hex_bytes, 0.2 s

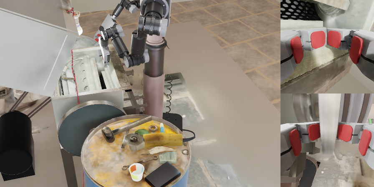R -352 1364 2374, -56 81 -15, -25 0 97, 15. L -257 1350 2144, -9 80 59, -25 -59 77, 0. Base. Head 24 60. Camera 1378, 0 61 79, 100 0 0

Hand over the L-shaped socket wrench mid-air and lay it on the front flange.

7E27FE805800800800DD8800800800800800800FFF800800800800800
